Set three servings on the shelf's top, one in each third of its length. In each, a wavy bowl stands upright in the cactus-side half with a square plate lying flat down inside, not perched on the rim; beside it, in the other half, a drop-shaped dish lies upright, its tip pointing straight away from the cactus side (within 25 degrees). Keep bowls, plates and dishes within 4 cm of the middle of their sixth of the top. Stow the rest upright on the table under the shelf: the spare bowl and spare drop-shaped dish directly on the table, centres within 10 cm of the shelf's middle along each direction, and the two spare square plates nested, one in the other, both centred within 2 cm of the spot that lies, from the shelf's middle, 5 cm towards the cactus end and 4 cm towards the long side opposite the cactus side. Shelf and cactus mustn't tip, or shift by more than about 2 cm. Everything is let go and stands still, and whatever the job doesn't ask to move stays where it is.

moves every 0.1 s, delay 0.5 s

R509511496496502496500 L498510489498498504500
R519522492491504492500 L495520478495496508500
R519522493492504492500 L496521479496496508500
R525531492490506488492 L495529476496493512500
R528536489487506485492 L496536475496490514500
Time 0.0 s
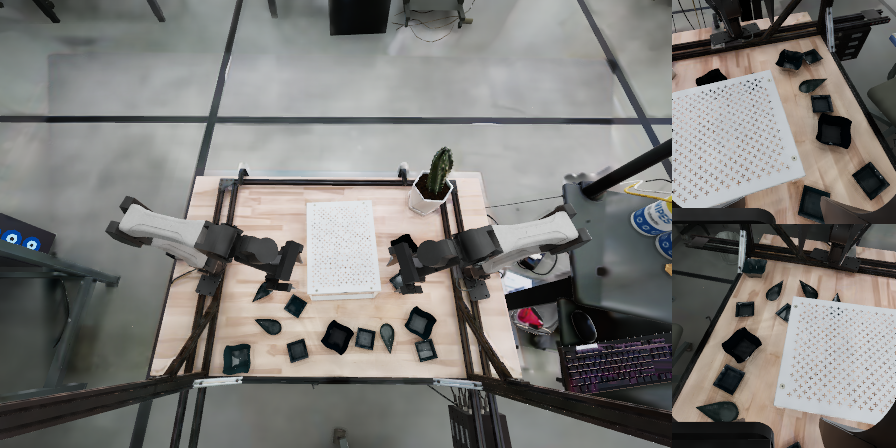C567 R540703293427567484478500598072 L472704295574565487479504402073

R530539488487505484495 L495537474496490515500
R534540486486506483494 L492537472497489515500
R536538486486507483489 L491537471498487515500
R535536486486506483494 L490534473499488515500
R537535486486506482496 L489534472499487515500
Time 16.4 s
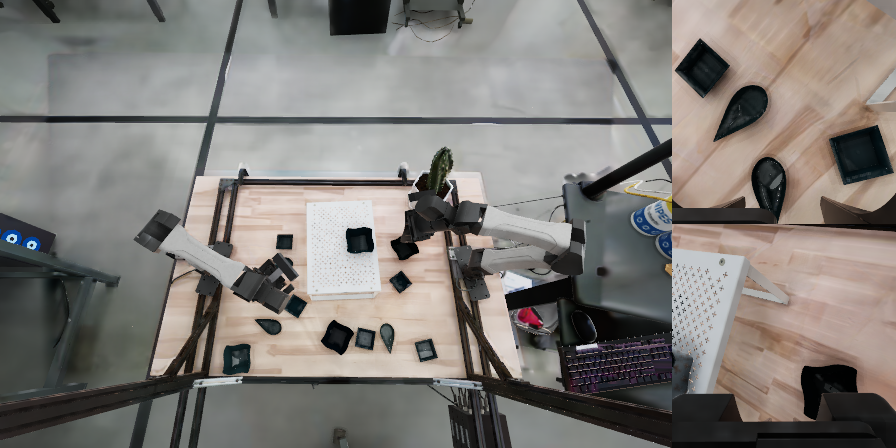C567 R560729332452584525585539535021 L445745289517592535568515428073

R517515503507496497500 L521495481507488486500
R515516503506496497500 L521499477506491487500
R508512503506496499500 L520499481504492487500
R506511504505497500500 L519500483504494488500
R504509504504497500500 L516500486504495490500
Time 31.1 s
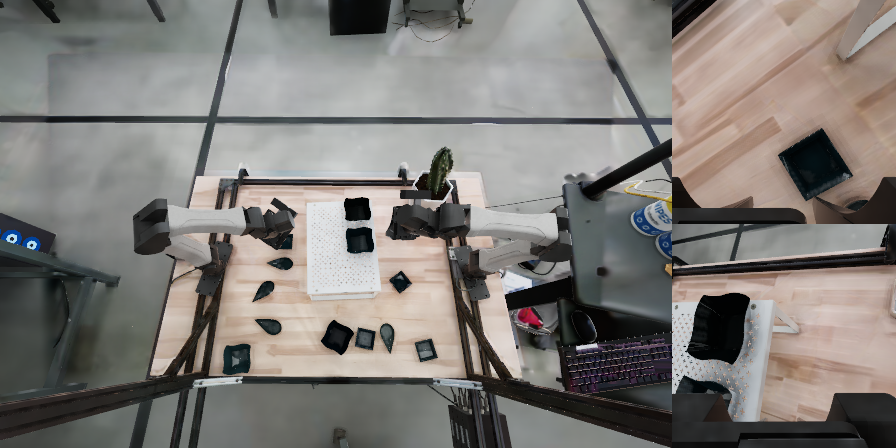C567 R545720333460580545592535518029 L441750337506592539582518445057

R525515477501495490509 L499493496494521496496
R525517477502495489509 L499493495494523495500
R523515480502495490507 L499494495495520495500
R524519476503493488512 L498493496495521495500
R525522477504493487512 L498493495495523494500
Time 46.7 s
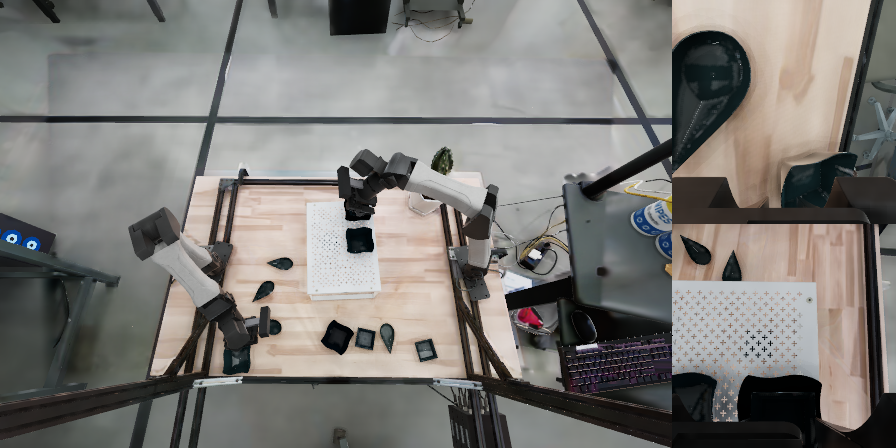C567 R518716355449586497494500600058 L419757247517590460513458410023

R505489499499501498500 L498485502
R508475497499501497500 L497469503501500501500
R515469488500501499500 L509460504501494501500
R523467479501501502500 L523453502500489500500
R529476474501501502500 L526461503500487500500
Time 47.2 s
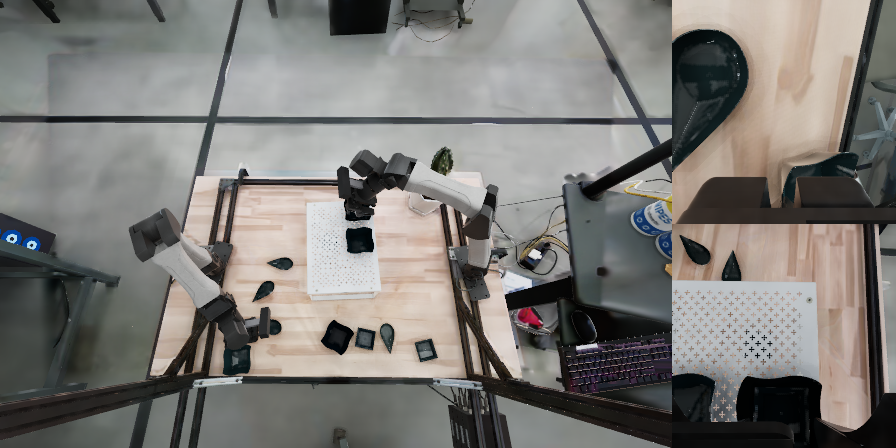C567 R518716356449586497494500600063 L419758246517590460513458410000

R533480468 L528474509502485502500
R531482468501501504500 L526481511504485504500
R530487467501501504500 L529482510504484504500
R519487477501501504500 L523485507503488503500
R517490477501501504500 L522487508503488503500
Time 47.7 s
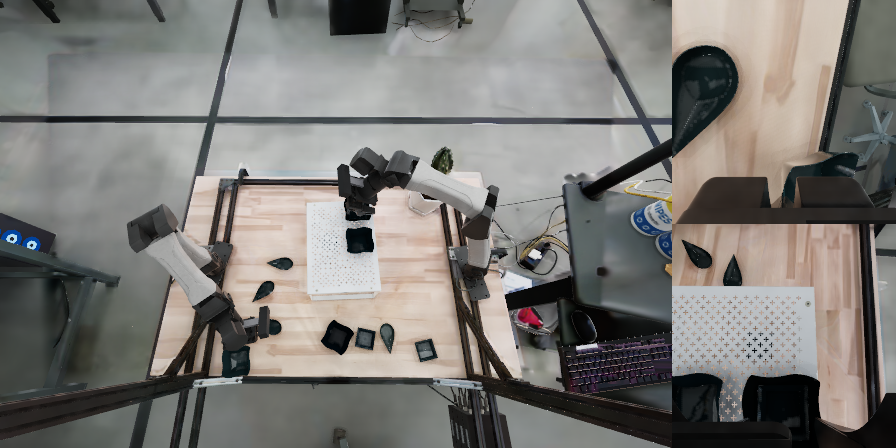C567 R520712354450587498495500600063 L422748245519590460517457411000

R518492475501501504500 L523486510503487503500
R526497468500501502500 L530482511502485503500
R521492473501501503500 L525483509501488502500
R518492474501502504500 L525484510501488502500
R517496473501502504500 L524485512502487503500
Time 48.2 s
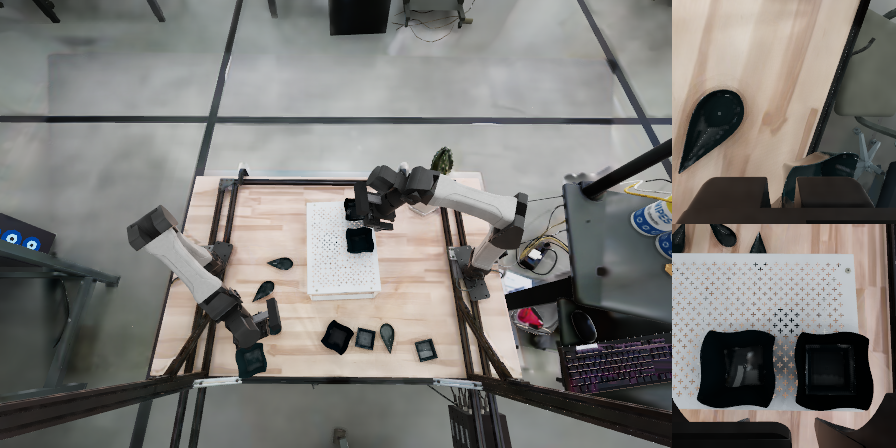C567 R531712341452588496494501600063 L433742246524590465533458415000

R521501468500502502500 L530483513502485503500
R517498475500502503500 L524484512502487502500
R515497475500502503500 L524484513501487502500
R515499474500503504500 L524485515501487502500
R518502467500502503500 L529483517501485503500
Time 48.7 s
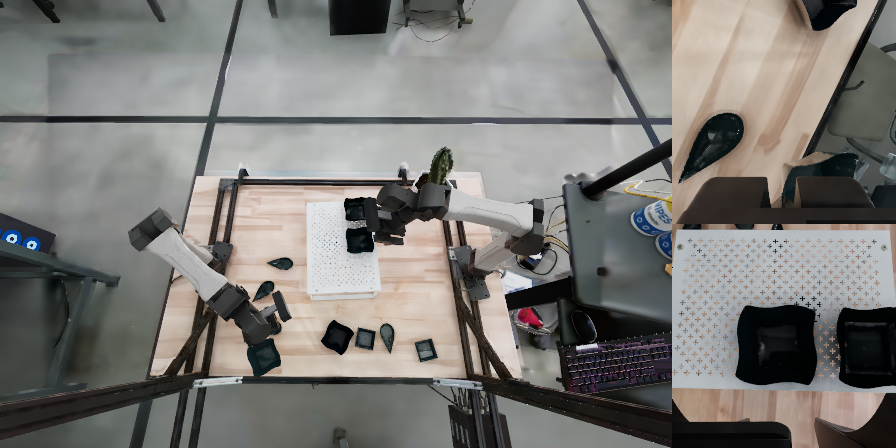C567 R540715329454589495493502600063 L443737248529591469545459421000

R515500474500502503500 L524485515501488502500
R513499475500503503505 L523484515501488502500
R512501474500503504506 L523484517501487502500
R516505467500503503500 L528483520501485503500
R513502474500502503500 L522485518501487502500
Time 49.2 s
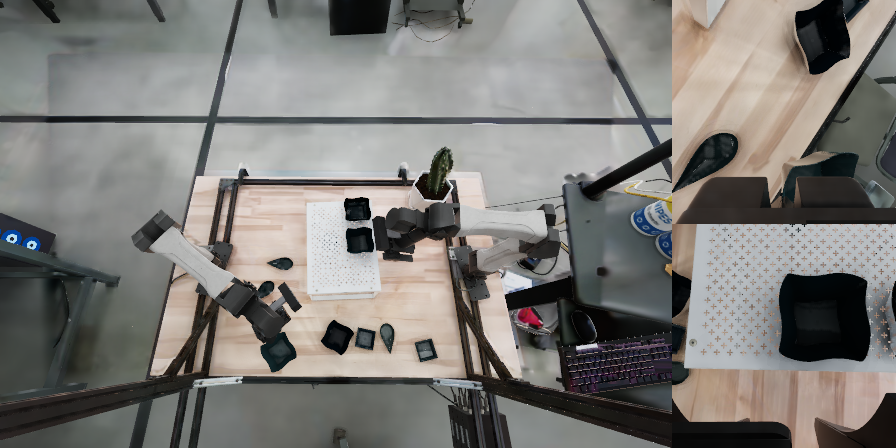C567 R547720317457590495492502600063 L453732251533591474558459429000

R511501475500503504500 L521486519501487502500
R511502474500504505500 L521486521502487503500
R514505469499503504500 L526483523501485503500
R512502473499503504500 L522485520501488502500
R510501475498504505500 L520485522501488502500
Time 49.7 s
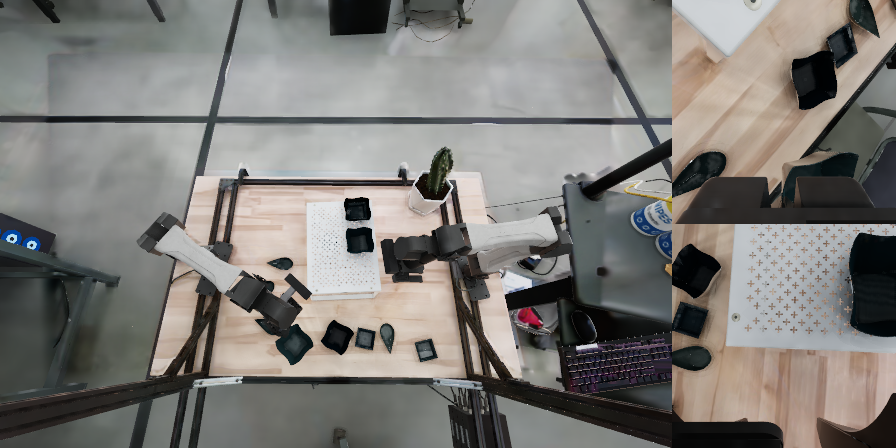C567 R554725304460591494490502599068 L465727255537590479568458440000

R510501473499504506500 L519486523501487503500
R513504466498502506500 L524484527501485503500
R510501473498503505500 L519487523501487503500
R509503474498504505506 L518487524501487503500
R509505473499504504506 L518487525500487503500
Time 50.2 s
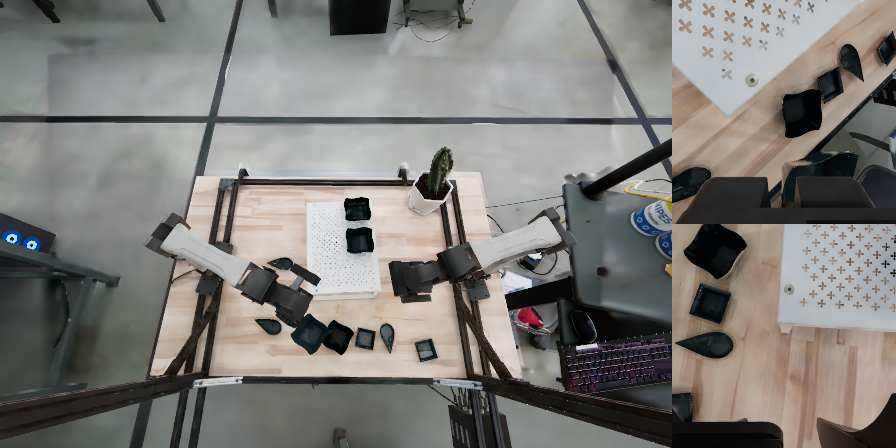C567 R560730292461592495489501599068 L475722260540590485576458451000

R513510467500502503500 L522485529500486503500
R511510472 L518487526500487502500
R511510473499503503500 L517487526501487502500
R512508471498503505500 L515488527501487503500
R516508465498501506500 L519486530500486502500
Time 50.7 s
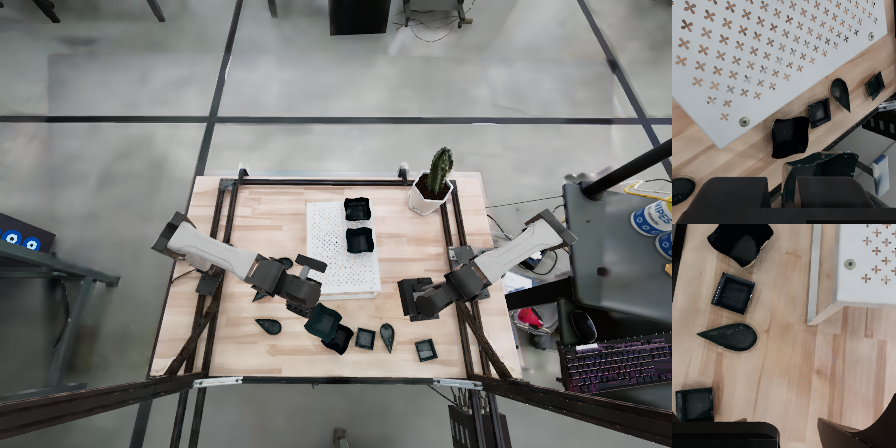C567 R565734280459591495488500599071 L484718267542590491583458463000

R513506470497501505500 L516488528500488502500
R512506472497502504500 L515490527500488502500
R513505471497501505500 L515491525500489502500
R516506467497500505500 L517491526500488501500
R514504471497499504500 L513493523500490501500
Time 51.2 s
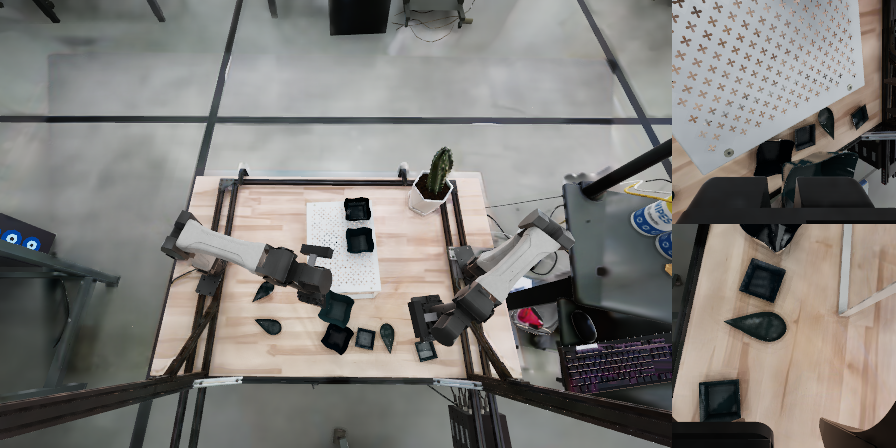C567 R572739267457590495485498599073 L494713275544590497587457477000

R510505476496500504500 L512494523500491501500
R507504480496501504500 L510496520500492502500
R507505481496500503500 L511497520500492501500
R508506483497499502500 L509497519500493501500
R504504489 L504498515500494502500
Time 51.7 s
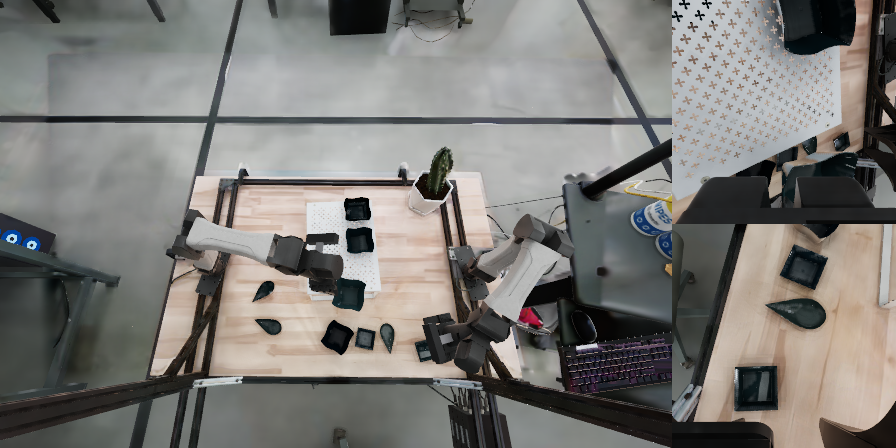C567 R580744254454588492480498598073 L502710283545589502589455490000

R499505494 L504497513500495501500
R496505497 L503499512500496501500
R495507499 L503500512500496501500
R495507500 L504501513500496501500
R494506499500500501500 L505501513500496501500
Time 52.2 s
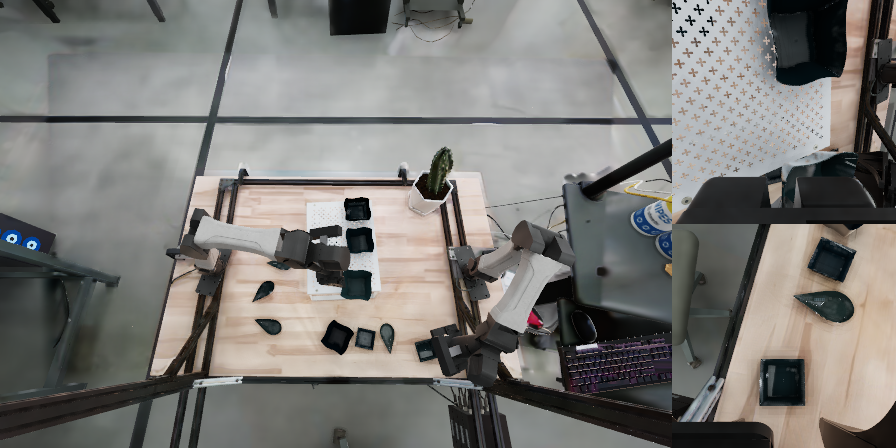C567 R584747247452587489478500597073 L508710288546589506589454497000

R494505498 L506501512500496501500
R494504499 L506499511500496500500
R494501500 L505497509500497500500
R495499502 L504494508
R496498502 L503493507
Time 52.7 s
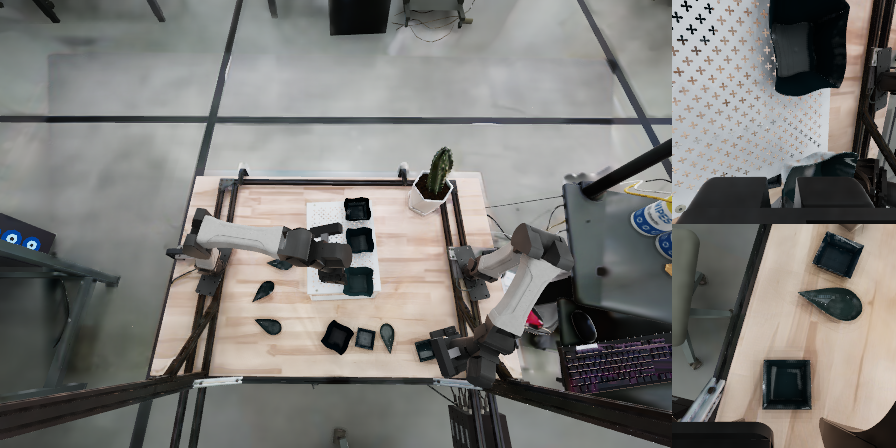C567 R584750246451587489478500597073 L509710290545589507589455500000

R496498502 L503494507
R496499502 L502495507
R497499502 L501496507
R498499501 L499499504
L497501502
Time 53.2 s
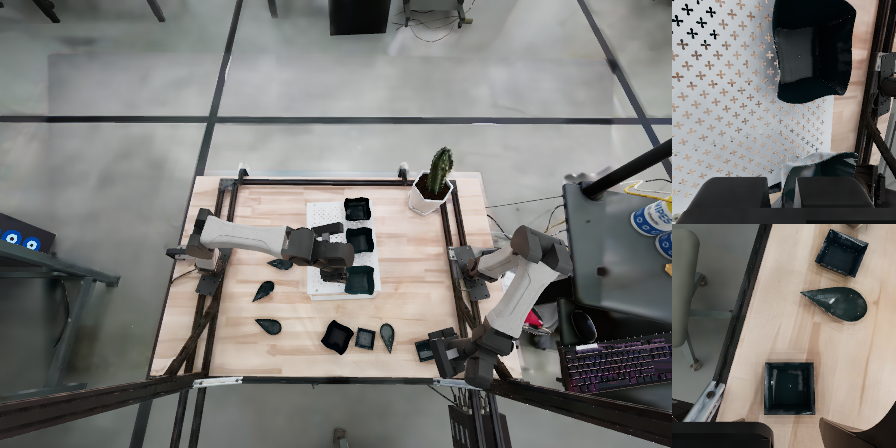C567 R583752245451586488478501598073 L510712291544589508590456502000

L497502500
L497502499
hold
hold
hold
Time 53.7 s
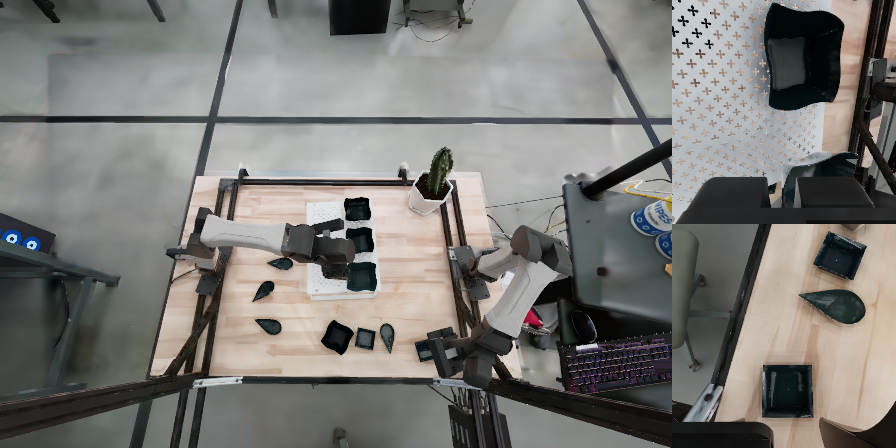C567 R582752246451586489478500598073 L511710293545589509589454504000

hold
R496505501
R491511501499500499500
R489514502
R491515500499499497500
R497511497499498497500 L503508504501498500500
R502507495499497497500 L505516509501496501500
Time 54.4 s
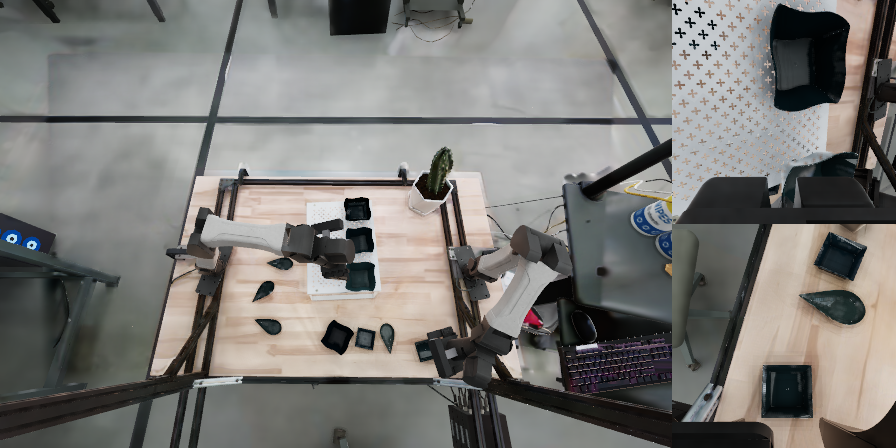C567 R582752246451586489477500597073 L510710293544589509589456504000

R504504494499497497500 L506522511502495502500
R506504495499498497500 L507526513502494503500
R506504496499498497500 L508524512502495502500
R506504496499498496500 L508519511501496501500
R502508494499498497500 L507512508501497499500
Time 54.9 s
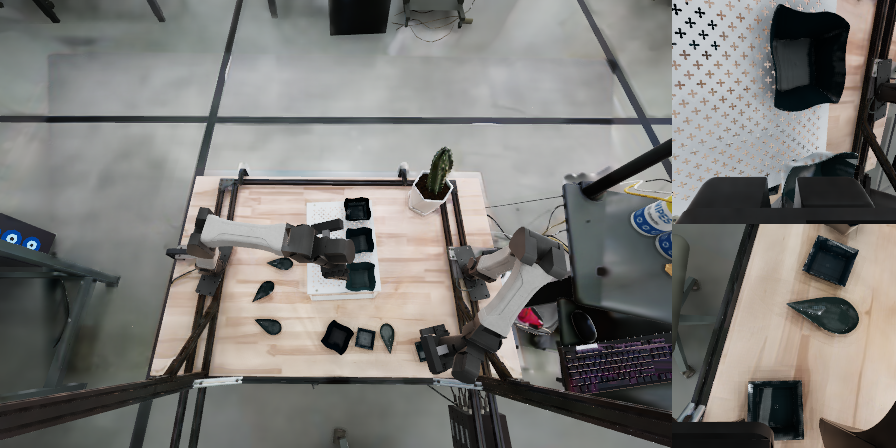C567 R577755248449586490480499598073 L510711293544589509589456504000

R497512493498498499500 L506508506
R494513494499499500500 L505507504
R492512496 L505506503
R493509498 L505505503
R495507500 L505505503
